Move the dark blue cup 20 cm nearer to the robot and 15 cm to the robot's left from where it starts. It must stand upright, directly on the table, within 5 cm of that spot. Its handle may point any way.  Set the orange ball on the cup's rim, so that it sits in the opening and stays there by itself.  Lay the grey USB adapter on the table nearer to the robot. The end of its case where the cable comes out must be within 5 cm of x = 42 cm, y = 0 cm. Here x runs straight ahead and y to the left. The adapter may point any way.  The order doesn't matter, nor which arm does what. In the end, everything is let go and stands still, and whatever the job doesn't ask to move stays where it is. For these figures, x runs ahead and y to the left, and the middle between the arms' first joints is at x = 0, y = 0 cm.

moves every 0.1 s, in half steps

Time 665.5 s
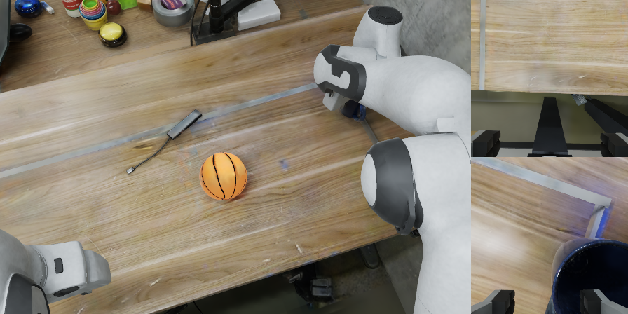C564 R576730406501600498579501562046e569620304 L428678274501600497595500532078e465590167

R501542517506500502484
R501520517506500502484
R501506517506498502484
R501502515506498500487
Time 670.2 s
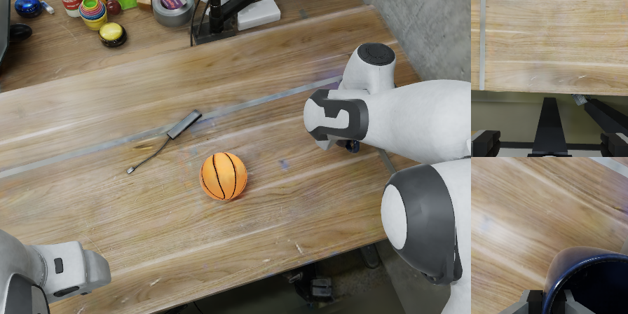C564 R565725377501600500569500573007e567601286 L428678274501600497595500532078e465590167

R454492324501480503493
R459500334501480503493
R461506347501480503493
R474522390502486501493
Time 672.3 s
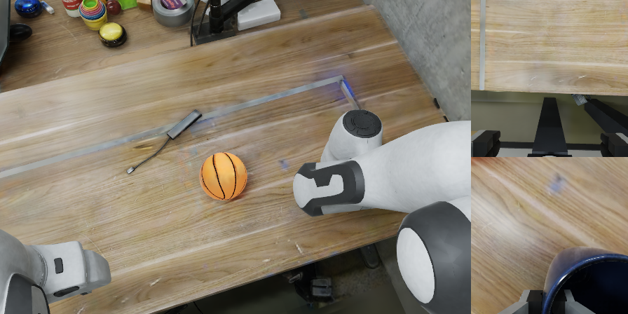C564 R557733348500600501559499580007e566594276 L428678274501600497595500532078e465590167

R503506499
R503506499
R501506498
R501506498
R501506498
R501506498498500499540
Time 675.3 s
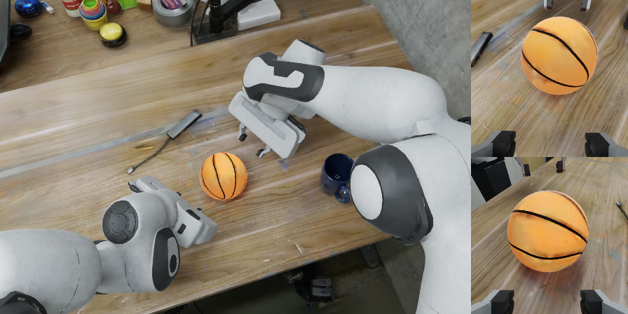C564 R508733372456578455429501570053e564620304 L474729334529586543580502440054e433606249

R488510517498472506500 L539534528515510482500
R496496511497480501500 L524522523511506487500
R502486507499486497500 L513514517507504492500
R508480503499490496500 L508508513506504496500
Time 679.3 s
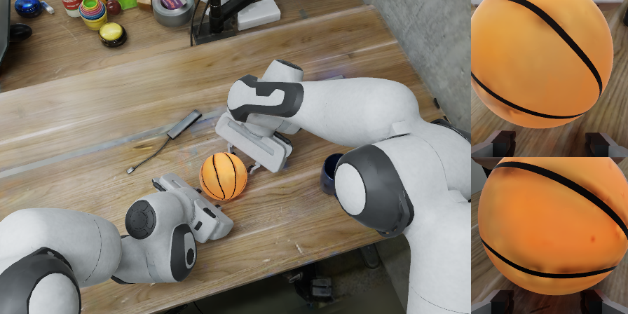C564 R502745365462578450422502562053e560628308 L484743342537582544577500436054e431622263

R475502479 L523518544503494497500
R482486483 L516502535503494497500
R482468483496500505500 L517486531503496497500
R482434483496500505500 L516454527
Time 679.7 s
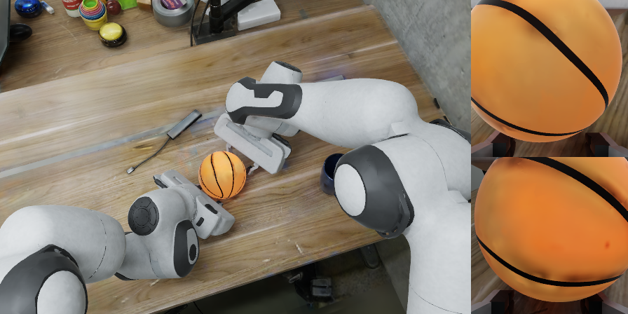C564 R502745365462578451422500563053e560626307 L484743344536582545577501436054e433622263

R483406482496500505500 L518422523
R491378478494500506500 L523390518
R497358472492500506500 L530368512
R518358466490498505500 L549364506
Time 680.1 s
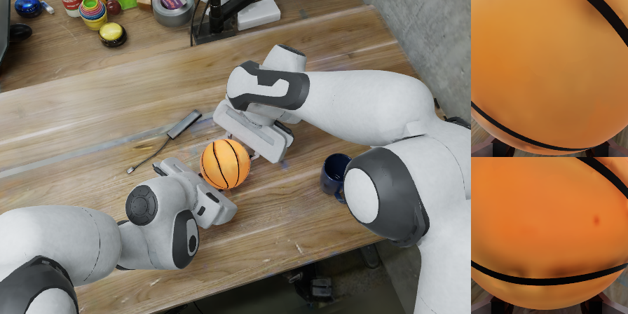C564 R501730366461579452422499562053e562619303 L486729348537580547577502436054e434615258

R542366470492500504500 L562372498
R577392478493502502500 L582400488494496500500
R603416482492504504500 L598424485494496500500
R620448482492502504500 L616454487494496498500
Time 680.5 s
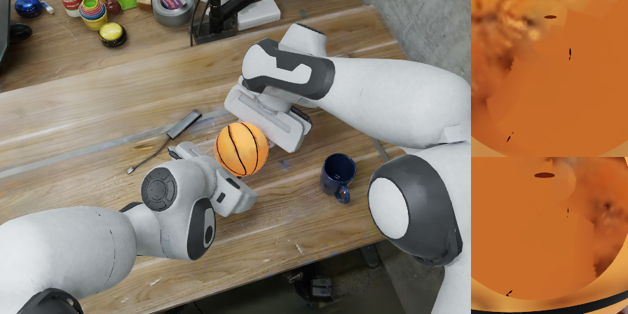C564 R511715365461578451422500563053e566609296 L499714348537580547577502436054e443606251

R628470484494500504500 L623474491494496498500
R628484484497498503500 L621492497494494498500
R625490485 L618498506496494499500
R623492487497494503500 L616500512496494499500
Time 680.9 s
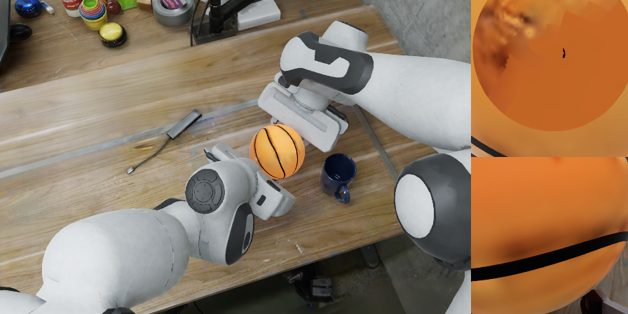C564 R530713365459577452424500564053e573606292 L517712345537581546577502436054e457604250

R622490489497494501500 L618500515496494499500
R624488489497494501500 L619500515497494497500
R626488490497494501500 L622502514497494497500
R628488491497494503500 L626506515497494497500
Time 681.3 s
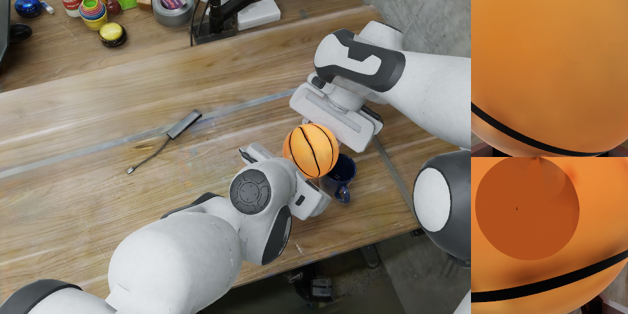C564 R548713364460577451423500564053e578605291 L535710345537580547577502436054e471605249

R630488491497494503500 L630512517494496498500
R619496492499496504500 L621524518494496498500
R608502494 L611534521497496497500
R569514496497494503500 L575548523497494497500
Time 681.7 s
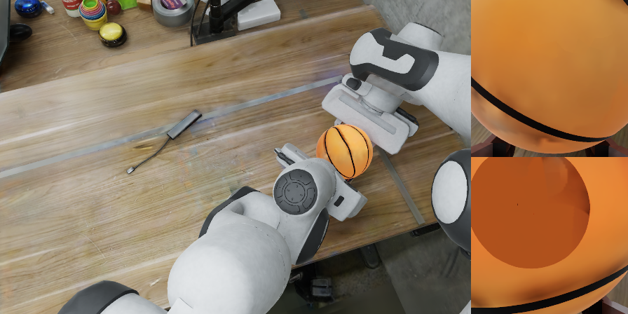C564 R566714364459577452424500565053e583605290 L552710344537581546576502436054e482608248

R537526496497494503500 L545560524497494497500
R511524498495494503500 L519552524496494499500
R501520498495494503500 L509538524499494497500
R499512502497494501500 L509522522499494497500
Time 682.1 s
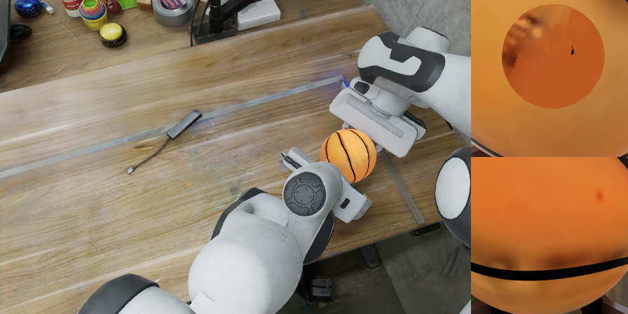C564 R569716363459577451424500565053e584605291 L554715345536582545577501436054e486611250

R501508504499494502500 L514512520499494496500
R501504504499494502500 L515510518499496496500
R501504504499494502500 L516510516499496496500
R499504504 L514512515
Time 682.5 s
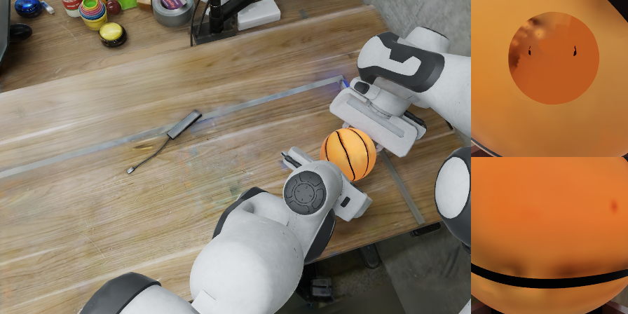C564 R570716363460577451423500564053e584606291 L555716346536581545577501437054e487612251

R497504501 L511510512
R496504499 L509506510
R495502496 L506500508
R494500494 L504494506
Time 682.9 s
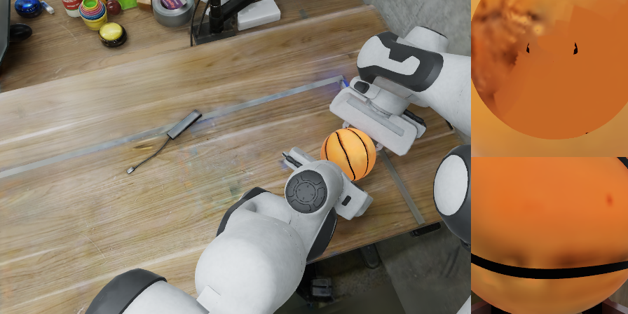C564 R570717364460577451422499563053e584607292 L556718347536582545578500437054e487614252

R492496491 L503492503
R492496491 L501492503
R493494489 L502492501
R493494489 L502492501
R493496489 L502492501
R493496489 L502492501
R493496489 L502492501
R493496489 L502492501
R491500489 L501494498
R490502486 L499498497
R490508486 L499504497
R490512486 L499508497
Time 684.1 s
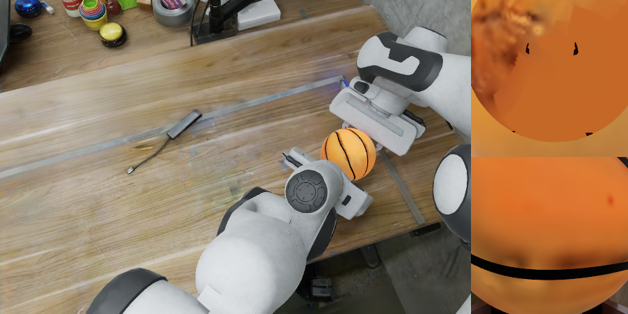C564 R570718364460577451422499563053e585607293 L556718347536582545578500437054e488614252

R492514487 L499510497
R491516489 L499510497
R494512492 L499506497
R495508496 L497502497
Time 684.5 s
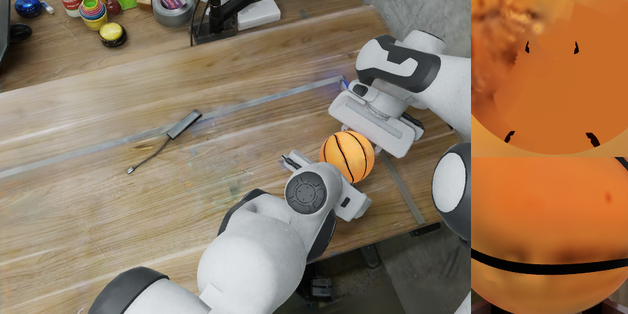C564 R570720364459576450422500562053e585608294 L556721346536582544578500437054e488615253

R501504503 L492498491
R506502508 L487496487
R511500517 L482494479
R519500524 L475496468
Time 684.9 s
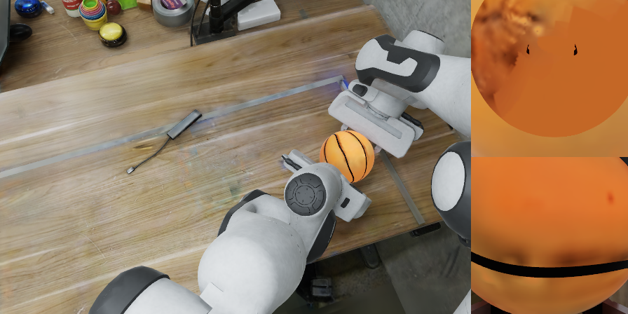C564 R570720364459576449422500562053e585609295 L556720347536581545578500438054e488615253

R530500536 L463498454
R540500550 L451498439
R557480568 L434490421
R570462581 L422478406
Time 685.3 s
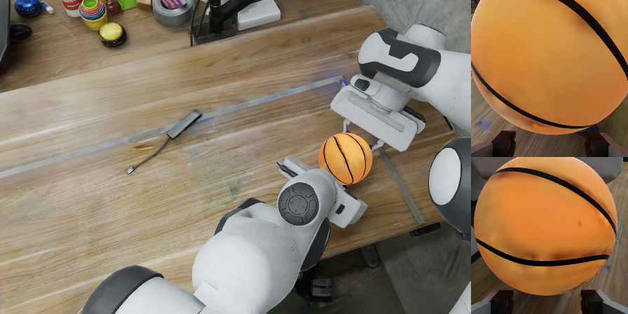C564 R573719369460575448421500561053e586612297 L553721343537580547579499439054e485614253

R573438584 L397468412499504504500
R572420581 L376464422498506506500
R559426569 L361470461497510508500
R550438557 L355480493499514510500
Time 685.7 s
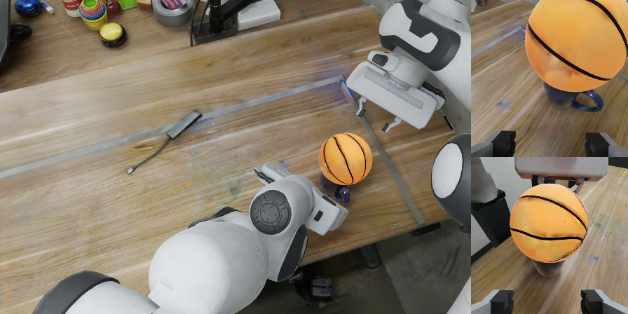C564 R580708377459575448421499561053e588615299 L540717340538580547580497440054e475608252

R535464541501504496500 L353490522498516512500
R526484530501504496500 L358500534496518511500
R520498522499506496500 L357506547494520511500
R518502517499506496500 L357510559494522511500
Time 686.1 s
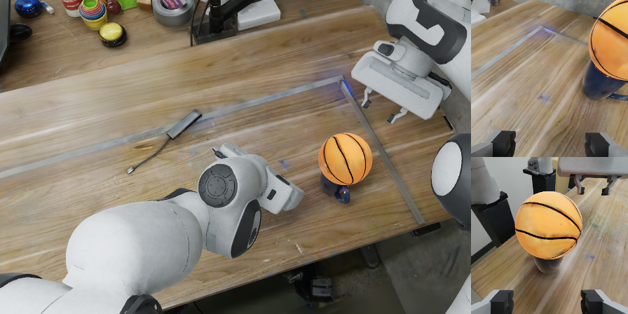C564 R582705380459575448420499561053e589616300 L517715350536581545579499438054e457608255

R518500515502506494500 L354514575495522509505
R518496515502506494500 L352516587495522509505
R516494514503504497500 L355518592494524506505
R511496510 L358518595494524506500
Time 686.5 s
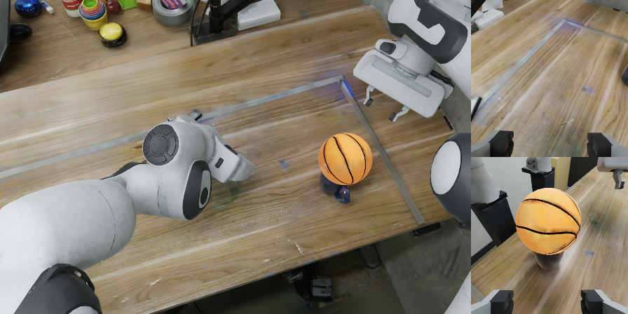C564 R584705381460576449421500562053e590617301 L491715366535584542576500435057e440613258

R507498504 L363526597494524504500
L367532599496524505500
L383556591496526505500
L395576585497524503500
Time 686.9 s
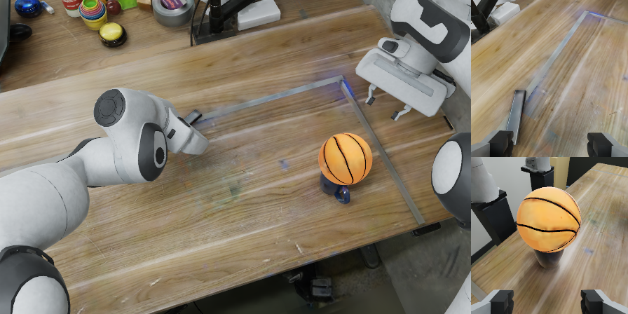C564 R584705382459576450422500562053e590617301 L468718382535585538573500432057e428624262

L422588569497524503500
L439594555497522503500
L464578538499520504500
L480560527498518506500
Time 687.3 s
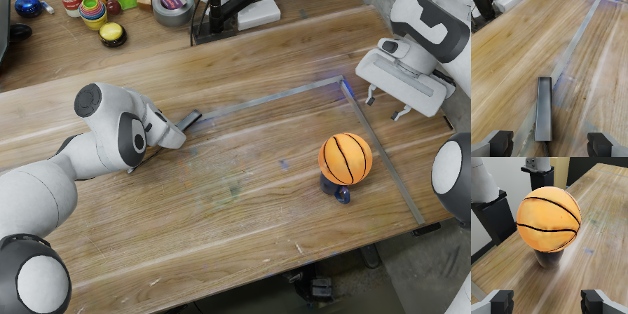C564 R584705382459576450422500562053e590617301 L456731391538585535570498429057e423639268

L497532514500516506500
L509512505500516506500
L514500496499514508500
L513496492499514508500
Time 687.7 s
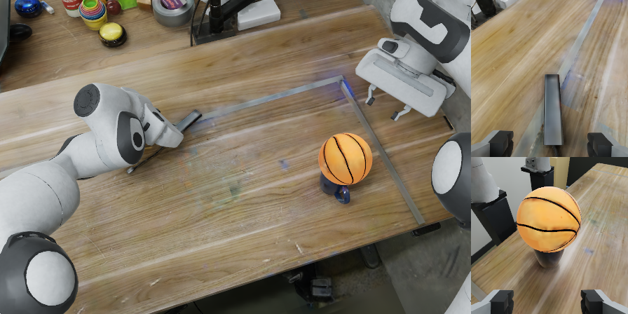C564 R584705382459576450422500562053e590617301 L454734393539585536570498429057e424644270

L513496487499514508500
L511498485497514508500
L511498487498512506500
L508496490499508504500
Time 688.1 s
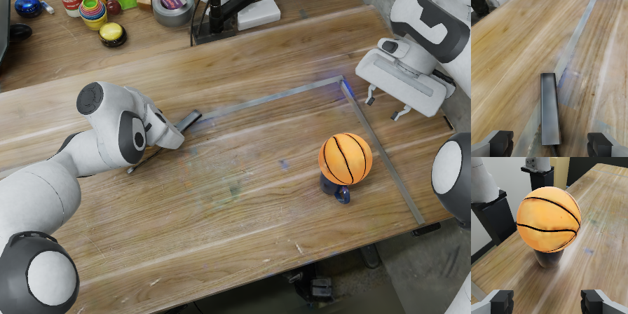C564 R584705382459576449422500562053e590617301 L455735392538586533567500425057e424644270

L504494493
L502494494
L500494494
L500496494
